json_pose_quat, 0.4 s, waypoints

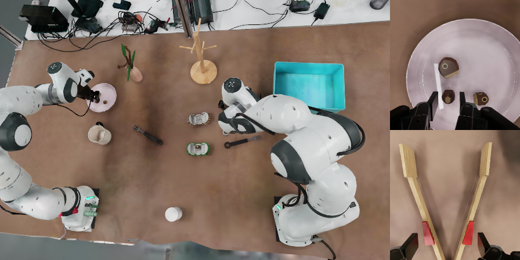R 466 -254 41, 5 -2 -100, -35 -94 0, 85. L 555 531 37, 0 1 -100, 2 -100 -1, 34. Camera 31 -244 1247, 27 15 -95, 4 -99 -14
{"right": {"position": [0.466, -0.254, 0.041], "rotation": [0.006, 0.984, -0.177, 0.028], "gripper": 0.085}, "left": {"position": [0.555, 0.531, 0.037], "rotation": [0.003, -1.000, -0.010, -0.001], "gripper": 0.034}}

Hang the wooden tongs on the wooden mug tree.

{"right": {"position": [0.467, -0.254, 0.021]}, "left": {"position": [0.554, 0.525, 0.080], "rotation": [0.004, -0.996, 0.085, -0.003], "gripper": 0.033}}
